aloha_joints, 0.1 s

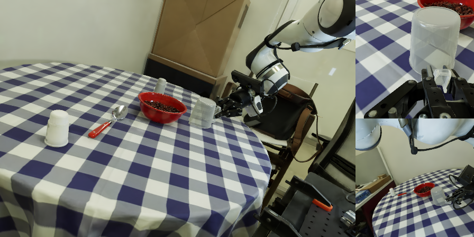R joints -36 67 -14 -70 59 83 31, 543 -259 35, 17 89 -43, 98 -18 0, 21. Camera 187 495 306, 51 -77 -37, -73 -62 29
[-0.628, 1.174, -0.240, -1.221, 1.023, 1.451, 0.548, 0.23]

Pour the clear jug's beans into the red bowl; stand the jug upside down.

[-0.631, 1.172, -0.238, -1.224, 1.025, 1.444, 0.550, 0.00]
